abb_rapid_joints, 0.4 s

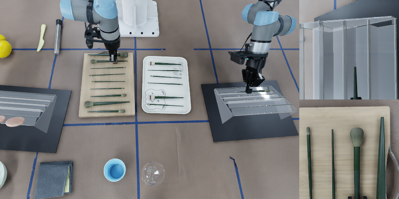R joints 17 -60 104 -91 102 167, 290 -104 34, 0 0 -100, -100 0 0, 20. L joints -32 -82 -100 -144 -74 21, 486 498 62, 64 2 -77, -77 -3 -64, 7. Camera 847 -13 808, -40 8 -91, 6 100 6
T_ROB_R: MoveAbsJ [17.3,-60.0,104.1,-91.3,101.7,167.5], vmax, fine, tool0;
T_ROB_R: g_MoveTo 19.7;
T_ROB_L: MoveAbsJ [-32.1,-81.9,-100.5,-143.7,-74.2,20.7], vmax, fine, tool0;
T_ROB_L: g_MoveTo 6.9;

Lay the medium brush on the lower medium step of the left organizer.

T_ROB_R: MoveAbsJ [17.2,-60.2,103.9,-91.0,101.7,167.5], vmax, fine, tool0;
T_ROB_R: g_MoveTo 0.1;
T_ROB_L: MoveAbsJ [-31.9,-81.6,-100.9,-143.5,-73.9,20.7], vmax, fine, tool0;
T_ROB_L: g_MoveTo 21.9;
